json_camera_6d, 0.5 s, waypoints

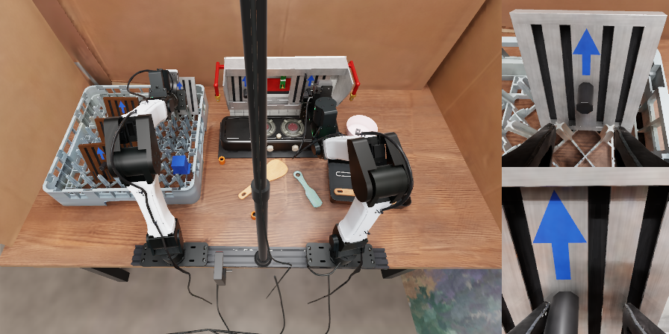R 208 -247 913, 0 -79 62, 100 0 0, 42. L -275 -257 996, -2 -36 93, 100 -1 2, 37. Camera 880, -1 -52 -86
{"right": {"position": [0.208, -0.247, 0.913], "rotation": [0.000, -0.619, -0.786, 1.000, 0.001, -0.001], "gripper": 0.042}, "left": {"position": [-0.275, -0.257, 0.996], "rotation": [-0.006, -0.935, -0.356, 1.000, -0.015, 0.021], "gripper": 0.037}}

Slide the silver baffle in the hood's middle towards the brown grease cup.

{"right": {"position": [0.254, -0.243, 0.906], "rotation": [-0.010, -0.606, -0.796, 1.000, -0.010, -0.005], "gripper": 0.042}, "left": {"position": [-0.274, -0.257, 1.004], "rotation": [-0.010, -0.939, -0.343, 1.000, -0.012, 0.003], "gripper": 0.036}}
